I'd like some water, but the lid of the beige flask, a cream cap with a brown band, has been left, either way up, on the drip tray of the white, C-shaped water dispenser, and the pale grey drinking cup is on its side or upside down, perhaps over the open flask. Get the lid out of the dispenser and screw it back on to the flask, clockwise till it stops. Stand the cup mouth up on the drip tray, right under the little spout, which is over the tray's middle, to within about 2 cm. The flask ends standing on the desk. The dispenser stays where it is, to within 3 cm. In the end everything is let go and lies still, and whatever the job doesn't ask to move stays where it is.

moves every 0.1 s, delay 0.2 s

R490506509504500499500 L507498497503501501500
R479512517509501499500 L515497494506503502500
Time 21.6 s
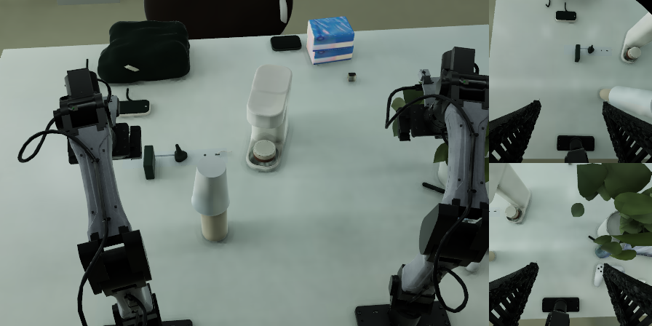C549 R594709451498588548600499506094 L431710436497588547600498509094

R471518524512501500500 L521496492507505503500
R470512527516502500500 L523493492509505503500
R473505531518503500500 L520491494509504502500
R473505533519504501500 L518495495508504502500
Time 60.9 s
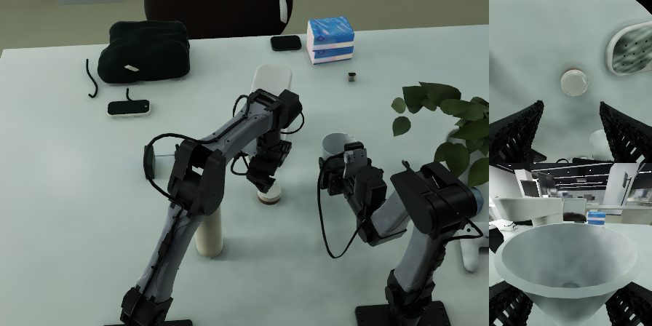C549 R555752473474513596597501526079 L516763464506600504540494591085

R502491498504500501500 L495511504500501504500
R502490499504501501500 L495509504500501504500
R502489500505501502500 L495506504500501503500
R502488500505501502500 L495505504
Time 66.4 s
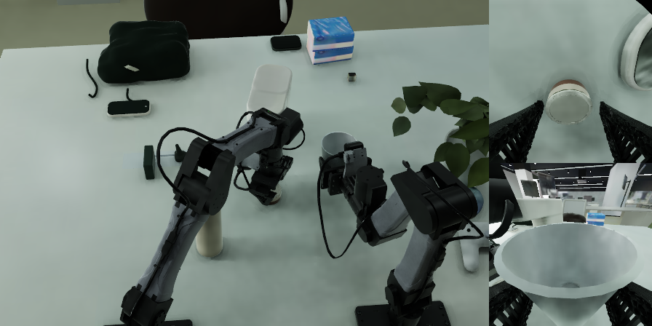C549 R556751473475512596597499526079 L517780467505600504543494590085

R501494499 L494510499498499503500
R501495499 L494510499498499503494
R501496499 L493511499498499503494
R501496499 L493511499498499503488
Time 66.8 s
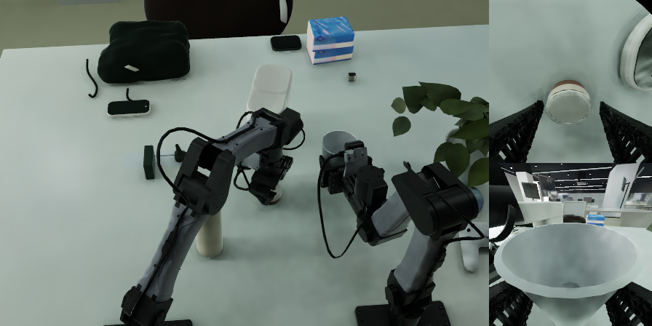C549 R556750473474511596597500526079 L517780467505600504543494590084

R501496499 L493511499498499503488
R501497499 L493511499498499503488
R501497499 L493511499498499503488
R501497499 L494510499498499503488
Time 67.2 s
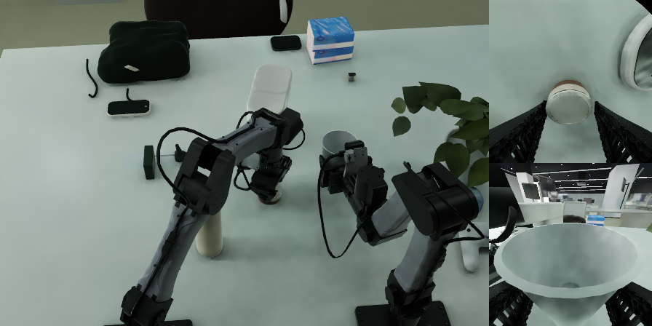C549 R556750473474510596597500526079 L517780467505600504543494590068

R501497499 L494510499498499503488
R501497499 L494510499498499503494
R501498499 L494510499498499503494
R501498499 L494510499498499503494
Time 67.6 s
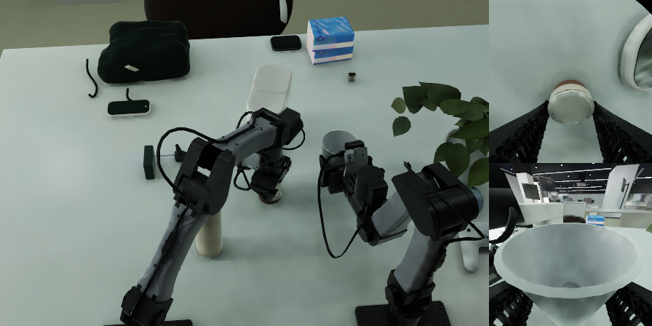C549 R556750473474510596597500526079 L517780467505600504543494590064

R501498499 L494510499498499503504
R501498499 L494510499498499503500
R501498499 L494510499498499503500
R501498499 L494509499498500503500
R501498499 L495509499498500503500
L495509499498500503500
L494509499498500503500
L494509499498500503500
L495509499498500503500
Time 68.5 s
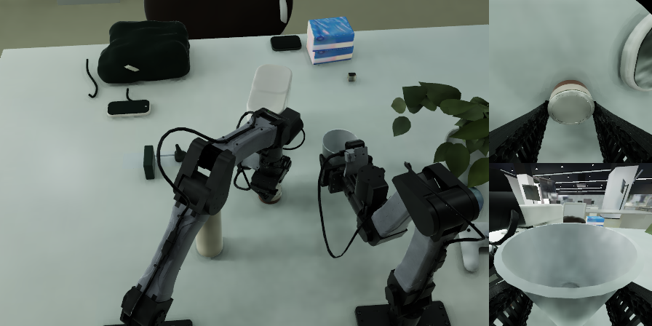C549 R556749473474509596597500526079 L517780467504600504543495590064

R500502499 L495509499498500503500
R500503499 L494509499498500503500
R500503499 L494509499499500503500
R500503499 L492497497498500503500
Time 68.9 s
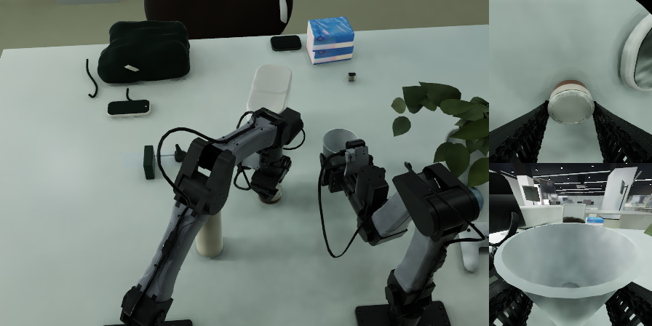C549 R556749474475508596597500525079 L517780467504600504543495590064

R500503499 L489485496498500503500
R500504499 L488471495498500503500
R500504499 L487456495498500503500
R500504499 L493458496
